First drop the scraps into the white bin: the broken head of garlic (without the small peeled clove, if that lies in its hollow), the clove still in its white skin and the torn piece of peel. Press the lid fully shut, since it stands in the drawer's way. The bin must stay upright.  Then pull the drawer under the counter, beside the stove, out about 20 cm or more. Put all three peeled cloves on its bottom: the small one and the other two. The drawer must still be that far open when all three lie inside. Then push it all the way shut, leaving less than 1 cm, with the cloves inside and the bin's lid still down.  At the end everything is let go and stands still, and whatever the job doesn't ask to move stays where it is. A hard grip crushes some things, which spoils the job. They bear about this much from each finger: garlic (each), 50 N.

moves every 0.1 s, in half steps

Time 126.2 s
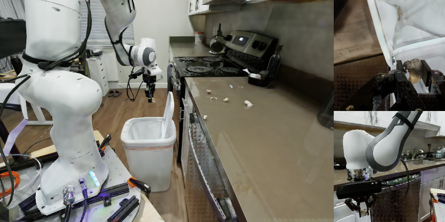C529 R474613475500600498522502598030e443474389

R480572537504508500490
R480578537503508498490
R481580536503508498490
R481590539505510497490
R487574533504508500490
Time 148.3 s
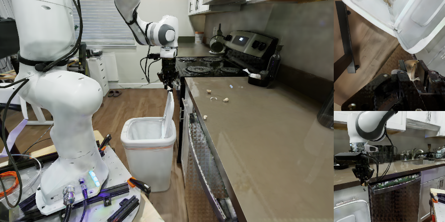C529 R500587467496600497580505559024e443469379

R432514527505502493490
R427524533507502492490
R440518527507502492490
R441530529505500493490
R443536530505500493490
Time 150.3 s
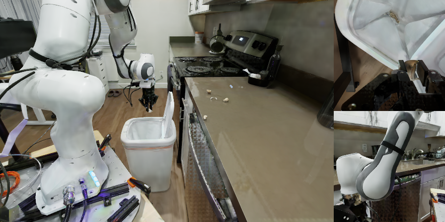C529 R469632481498600496578504562023e443485404

R473556541507500496490
R470564545509500495490
R474548540507502496490
R471554542507502496490
R470556545507502496490
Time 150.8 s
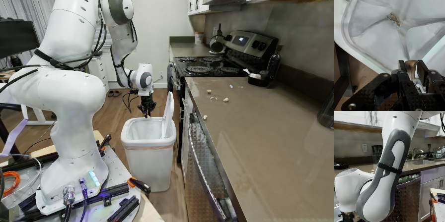C529 R466646483499600496578504563023e443494412

R469562547509502495490
R472550544508502498490
R473544541508500498490
R475534542508502498490
R477526541508502498490
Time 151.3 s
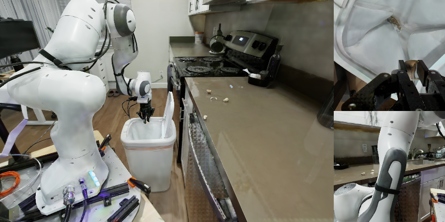C529 R463658485499600496577504563023e443503418

R476518539510502497490
R478512538510502497490
R480506534508502498490
R482502533508502498490
R484498532508504498490
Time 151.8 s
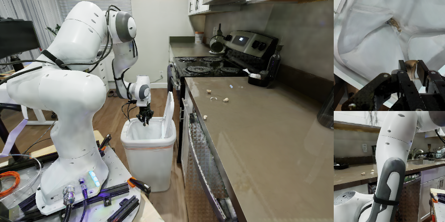C529 R462664487499600496577503564023e443508421

R482498533508504498490
R481498531508504498490
R483492530508502498490
R485488529508502498490
R486482529508504498490
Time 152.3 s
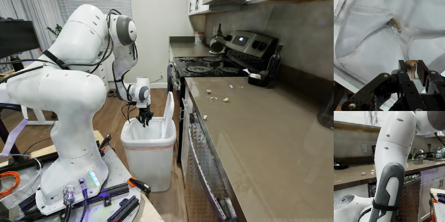C529 R461667488499600496577503564023e442511422

R487478526508504498490
R487478526508504498490
R486478524508504498490
R486478520508502498490
R490482510
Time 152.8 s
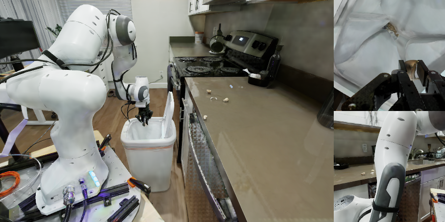C529 R459666491500600499578501563023e441511423

R495484503
R500488496
R501492490
R502496487
R503498489
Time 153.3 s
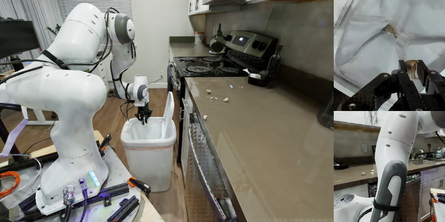C529 R459664492500600500578500563023e441510422

R503500494
R503500498
hold
hold
hold
R501502502500500500530
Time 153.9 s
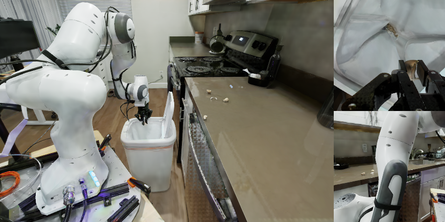C529 R459664491501600500578500563023e441509422

R501502502500500500530
R499502503500500500529
R499502503500500500521
R499502503500500500511
hold
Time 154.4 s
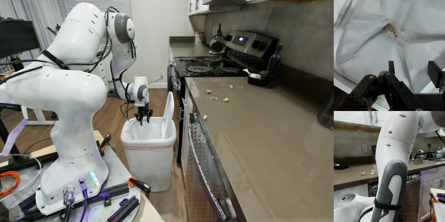C529 R459664491501600500578500563053e441509422

hold
hold
hold
hold
hold
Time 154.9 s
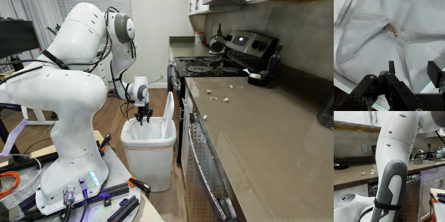C529 R459664491501600500578500563053e441509422

hold
hold
R512456493500502500500
R523412484500504500500
R534370471498508501500
R539340455497510502500
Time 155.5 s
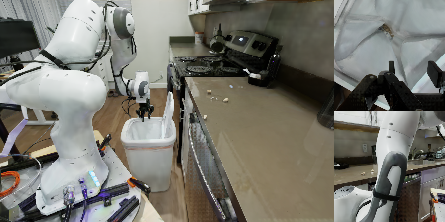C529 R462658493501600502579498562053e441505420

R538328442495510503500
R521370444495508503500
R516376440495506503500
R515376438495506503500
R521364440495508503500
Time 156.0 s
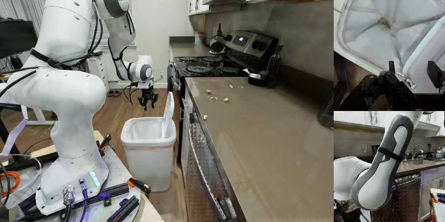C529 R469633488502600501582498557053e441488407

R527348439496510505500
R532340438496510505500
R538342433498510504500
R546348430498510504500
R558360423498510504500
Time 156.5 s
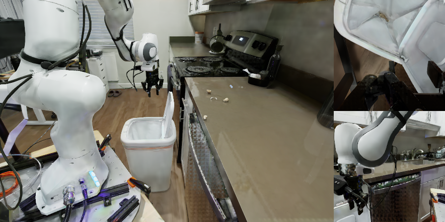C529 R478606482502600501586498551053e439474391

R567370420498508504500
R581388417498508504500
R589400415498506504500
R586426421498506504500
R578446430
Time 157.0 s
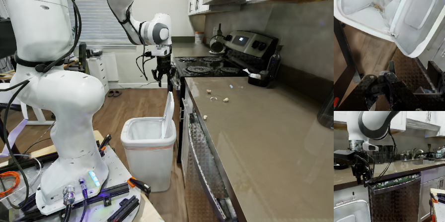C529 R497584469502600501590498543053e440467376

R572458441498502504500
R548474459
R550478462496500505500
R556482461
R569482456498500504500
